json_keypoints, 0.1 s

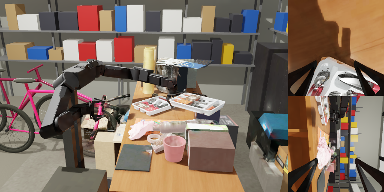R 326 -132 132, 87 49 -1, 1 0 100, 99. L 718 311 32, 15 -3 -99, -15 -99 0, 99. Base. Camera 976 -1593 794, -24 91 -34, 97 25 0
{"right": {"points": [221.8, -191.3, 133.0, 325.8, -132.2, 72.8, 326.4, -131.8, 191.7]}, "left": {"points": [699.6, 313.9, 150.1, 708.7, 251.7, 31.8, 727.0, 369.6, 31.3]}, "base": [0.0, 0.0, 0.000]}

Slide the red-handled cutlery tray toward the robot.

{"right": {"points": [221.7, -191.4, 133.0, 325.5, -132.1, 72.6, 326.4, -131.8, 191.5]}, "left": {"points": [686.1, 312.1, 151.5, 695.8, 251.4, 32.6, 713.9, 368.9, 33.5]}, "base": [-0.1, 0.0, 0.000]}
